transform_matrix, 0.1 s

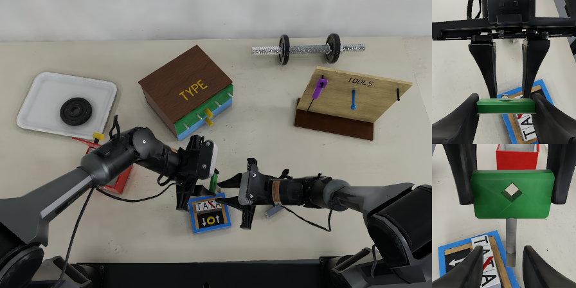R 188 -29 102, 14 86 -49, 98 -17 -3, 33. L 199 -2 158, -11 -61 -78, -98 18 -1, 46. Camera -1 -4 865, 38 -2 -92, -3 -100 1
right matrix: 0.111 0.984 0.136 0.188 0.483 -0.173 0.859 -0.029 0.869 -0.030 -0.494 0.102; gripper: 0.033
left matrix: -0.148 -0.983 -0.111 0.199 -0.767 0.185 -0.615 -0.002 0.625 -0.006 -0.781 0.158; gripper: 0.046

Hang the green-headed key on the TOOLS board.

right matrix: 0.095 0.986 0.138 0.192 0.484 -0.166 0.859 -0.027 0.870 -0.015 -0.493 0.101; gripper: 0.000
left matrix: -0.147 -0.983 -0.109 0.199 -0.767 0.183 -0.615 -0.002 0.625 -0.007 -0.781 0.158; gripper: 0.035
